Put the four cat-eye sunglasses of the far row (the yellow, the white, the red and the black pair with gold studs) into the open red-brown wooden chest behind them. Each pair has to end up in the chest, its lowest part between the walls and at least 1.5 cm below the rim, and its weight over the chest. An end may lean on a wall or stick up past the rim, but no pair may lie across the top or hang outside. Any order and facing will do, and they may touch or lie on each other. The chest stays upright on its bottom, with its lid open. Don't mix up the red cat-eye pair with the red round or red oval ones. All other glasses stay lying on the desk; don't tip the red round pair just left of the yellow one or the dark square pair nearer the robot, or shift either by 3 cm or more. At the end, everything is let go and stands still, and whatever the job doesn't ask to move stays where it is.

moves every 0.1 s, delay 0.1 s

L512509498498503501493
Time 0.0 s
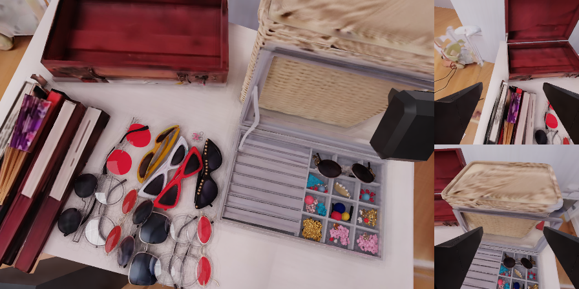C572 R565565285504559581600501495087 L414573297507568573600499492087

L523517495496506501493
L538528492493510502488
L546535491491513503487
L552540490491514503483
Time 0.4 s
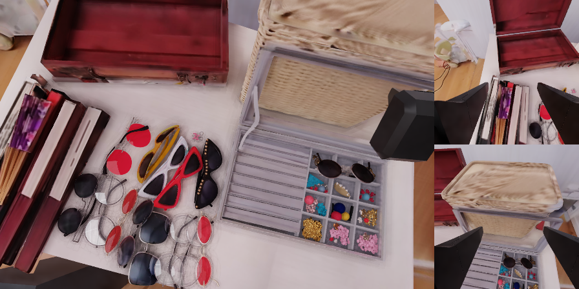C572 R565565285504559581600501495087 L425582295513574566598500481066

L551539489491514503491
L551538490491514503481
L551538490490514503493
L551540489490513503481
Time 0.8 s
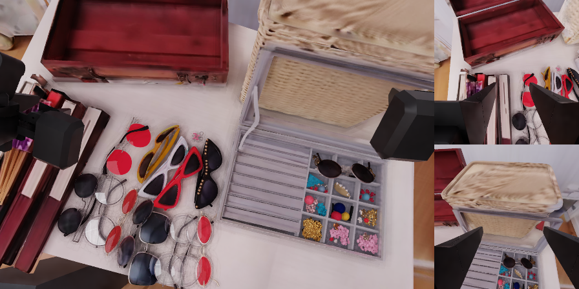C572 R565565285504559581600501495087 L446597291521582552592501461039

L550540490491512502500
L548541490495507501495
L546541491498503500507
L534533494
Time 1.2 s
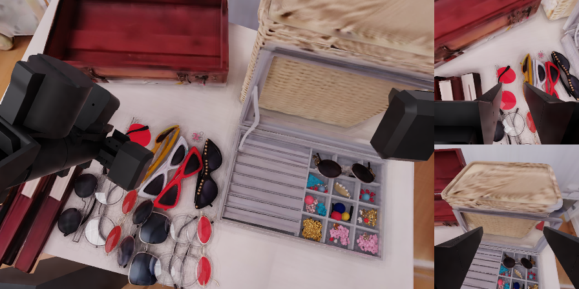C572 R565565285504559581600501495087 L465614287526588540586498449029

L524524496499499500500
L512511499
L504503499
L500498501
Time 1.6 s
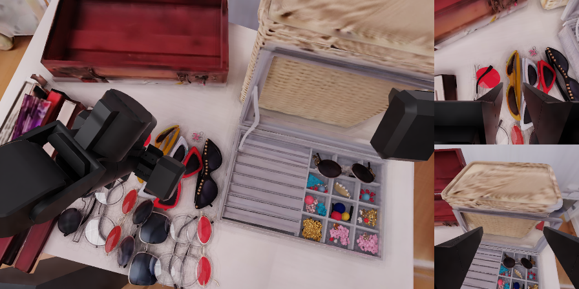C572 R565565285504559581600501495087 L473622285525588539586498449027

hold
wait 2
L502512503
L504525505
L504526504
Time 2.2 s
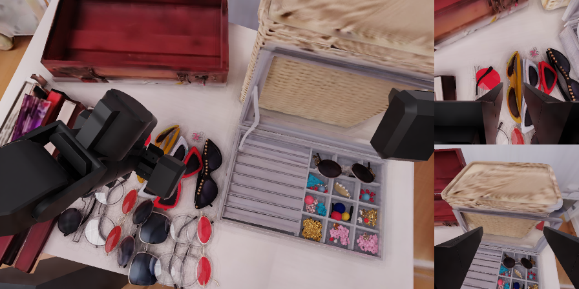C572 R565565285504559581600501495087 L474625286525588540586498450027

L503519503
L503516504
L502517503
L501510502500501500478
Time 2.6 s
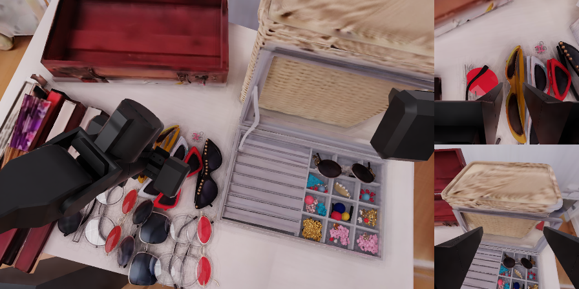C572 R565565285504559581600501495087 L475633287525588540586498450027

L500503500500501500478
L500500500500500500491
hold
hold
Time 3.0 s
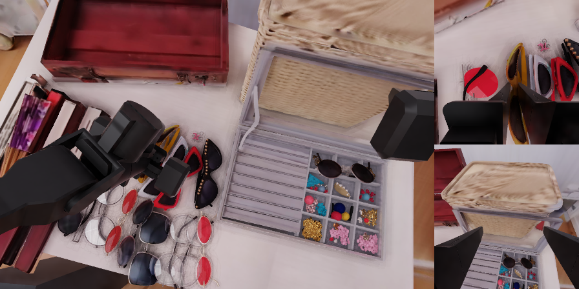C572 R565565285504559581600501495087 L475635287525588540586499449008

hold
L501490502
L502479505
L498469509
L492465511
L483464517500494500500
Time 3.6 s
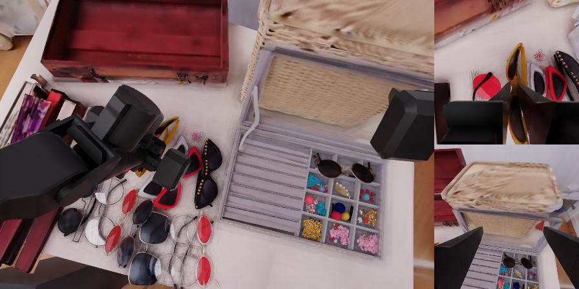C572 R565565285504559581600501495087 L474626290525588540586499450008

L477465523500488500500
L479474521500488500500
L484481515500492500500
L493491507500496500500
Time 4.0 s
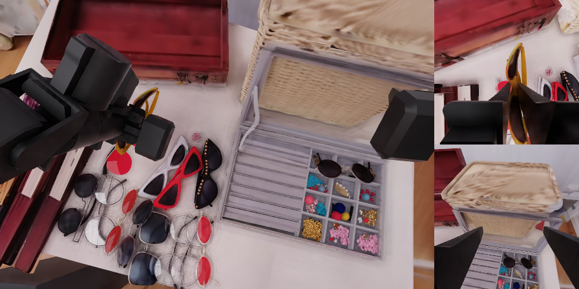C572 R565565285504559581600501495087 L467614297519588542592498461008

L497497502
hold
hold
hold
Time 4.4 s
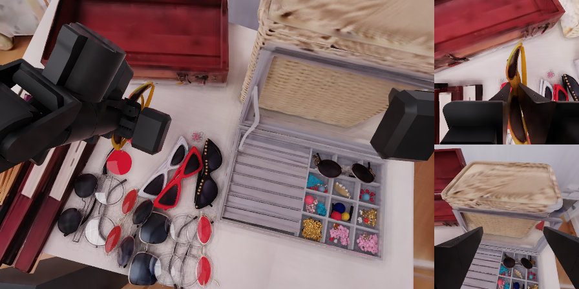C572 R565565285504559581600501495087 L466613298518589543593499463007

hold
L492499513501498500500
L484499527501495500500
L474497544501492500500
L469497553502491500500
L465496557502490500500
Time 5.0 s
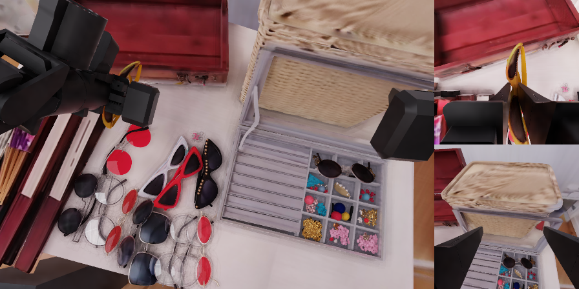C572 R565565285504559581600501495087 L458613311515588545596499471007

L465497557502489500500
L465497558502489499500
L465497558502489499500
L465498557502489500500
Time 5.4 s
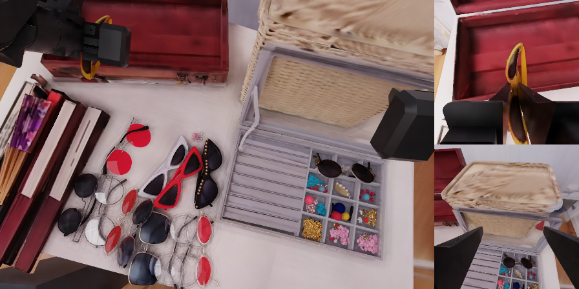C572 R565565285504559581600501495087 L444612333508587549599499486007

L467499555502488500500
L477516541499493500500
L486532526497497500500
L495539512496500500500
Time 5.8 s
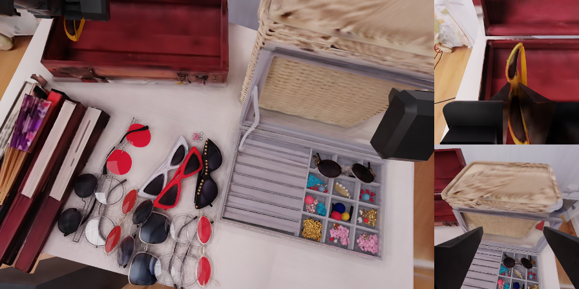C572 R565565285504559581600501495087 L433616352501587550600499499007

L500536506497500500500
L500526503
L501519501
L500509500500500500517
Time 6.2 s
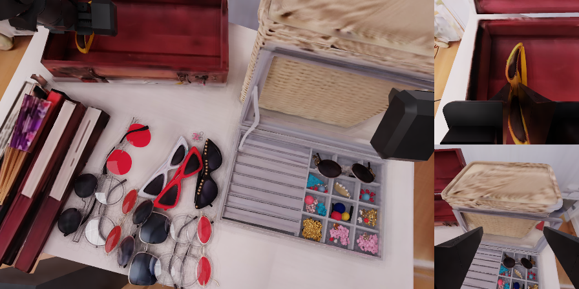C572 R565565285504559581600501495087 L432629354501588547600500499007

L501503500500501500517
L501500500500501500512
hold
hold
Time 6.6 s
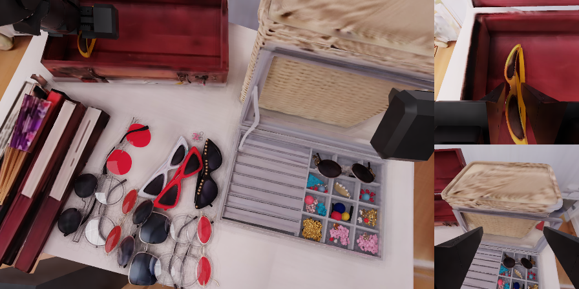C572 R565565285504559581600501495087 L432631354501588547600499499023

hold
L500486498
L500471495
L507463482500503499505
L514464470500505499505
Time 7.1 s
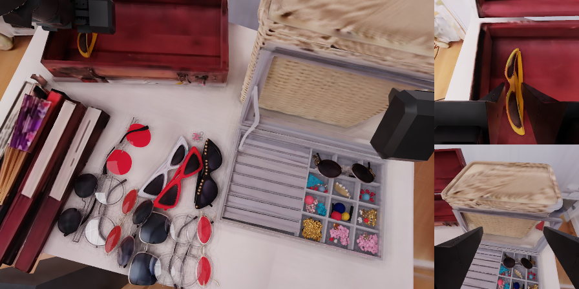C572 R565565285504559581600501495087 L432624352502589546600499498024

L524480456500510500500
L531493447500513500500
L533501443500514500500
L533501443500514500500
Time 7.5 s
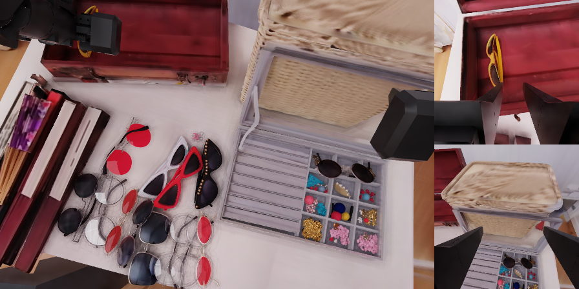C572 R565565285504559581600501495087 L442616335509588546599499484028

L532503443500514500500
L533505443500514500500
L532509443500514500500
L532511444500514500500
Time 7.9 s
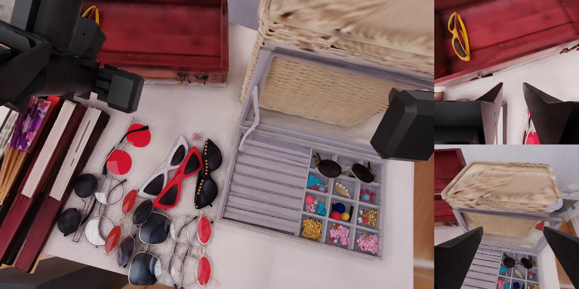C572 R565565285504559581600501495087 L455617312518588543594498465028

L532513444500514500500
L533513444500514500500
L531513445500513500500
L531513446500513500500
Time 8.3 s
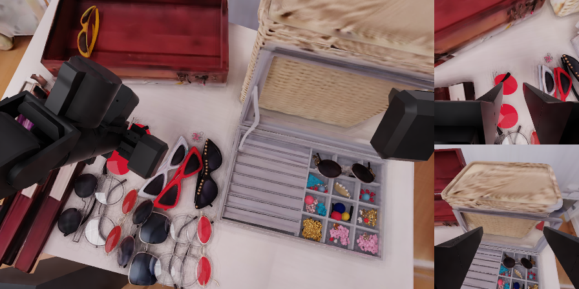C572 R565565285504559581600501495087 L468621290526588539585499447028

L524509459500510500500
L517507470500507500500
L507503487
L503501496
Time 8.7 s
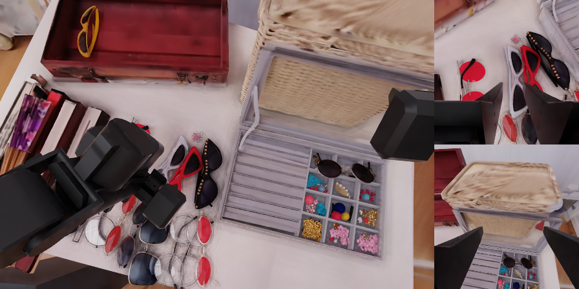C572 R565565285504559581600501495087 L476625275531588535577499436028

hold
hold
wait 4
L503513504
L507525508
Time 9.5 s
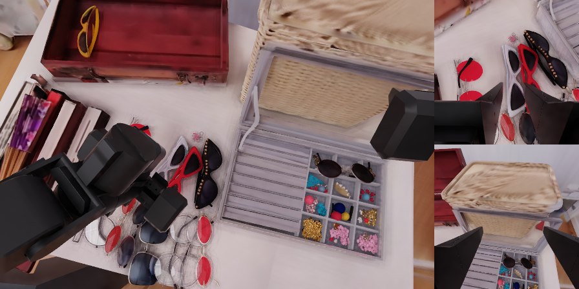C572 R565565285504559581600501495087 L477625275531588536577499436028

L507526508
L505519505
L503517503
L503517503
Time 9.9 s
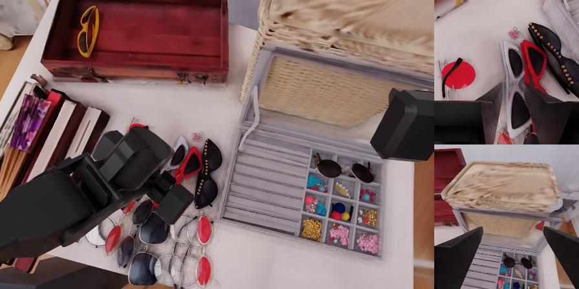C572 R565565285504559581600501495087 L479634278531588536577499436028

L502510501499500500479
L500503501500500500479
L500499501500500499493
hold
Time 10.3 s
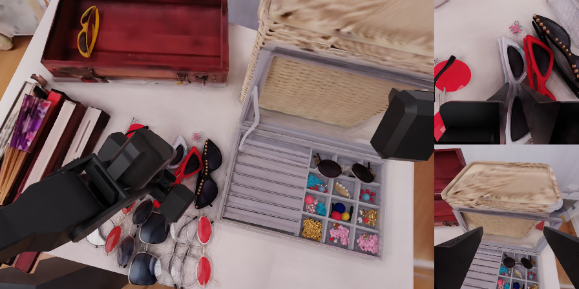C572 R565565285504559581600501495087 L479638278530588536577499437011

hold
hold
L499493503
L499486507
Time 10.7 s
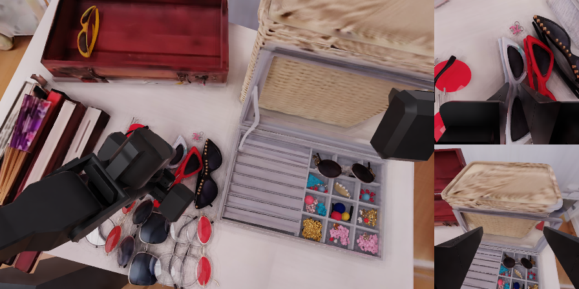C572 R565565285504559581600501495087 L479638278531588535577498437011

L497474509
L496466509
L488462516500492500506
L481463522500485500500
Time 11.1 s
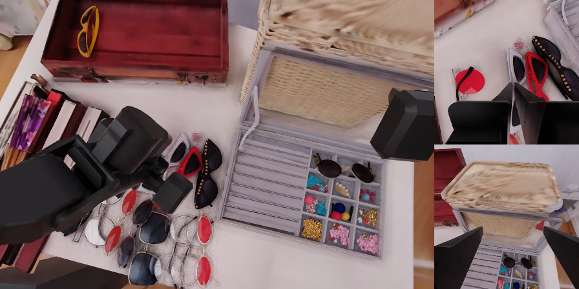C572 R565565285504559581600501495087 L478627282531588536578498438003

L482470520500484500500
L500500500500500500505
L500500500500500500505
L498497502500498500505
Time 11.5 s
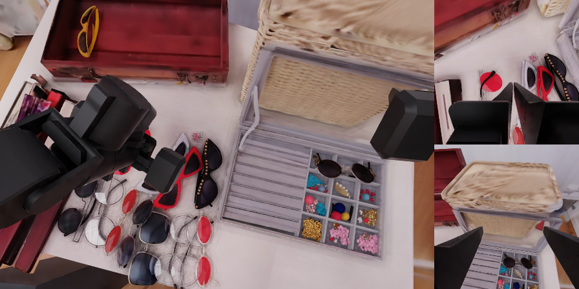C572 R565565285504559581600501495087 L474620286526588539585499447002

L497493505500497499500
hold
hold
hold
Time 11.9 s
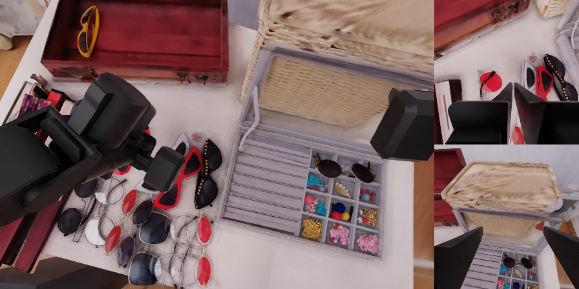C572 R565565285504559581600501495087 L474618287525588539586498449003

hold
L504507488501507500518
L507514476501514501518
L508517472500516501521
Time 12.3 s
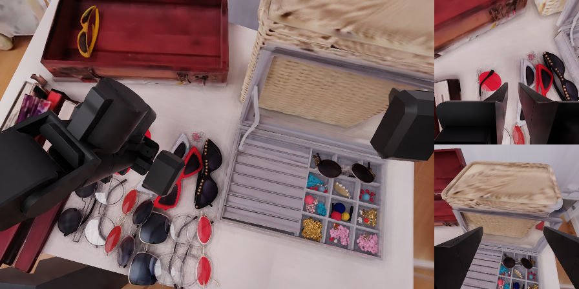C572 R565565285504559581600501495087 L474620285527588539583499445019

L508515475500515500513
L504508486500508500507
L501503495
hold
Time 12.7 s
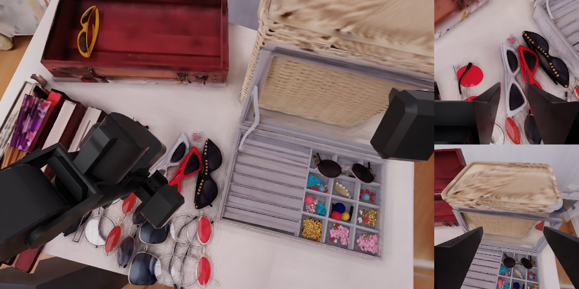C572 R565565285504559581600501495087 L477625277533588533573498431035

hold
hold
L505511504
L509523508
L508525508
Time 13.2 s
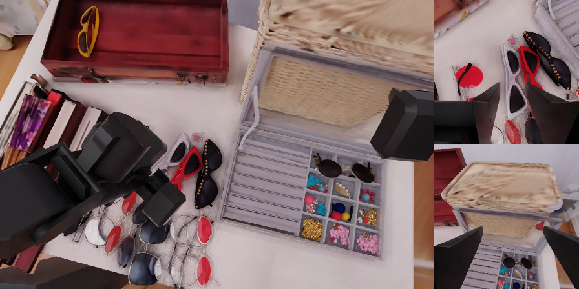C572 R565565285504559581600501495087 L478627278533588533573498432035

L504520505
L503517503
L502518502
L501511501501500500471
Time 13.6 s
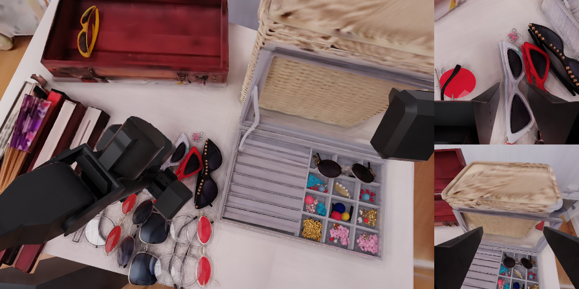C572 R565565285504559581600501495087 L480636280533588533573498432035

L500504500501500500471
L500500501500500500485
hold
hold
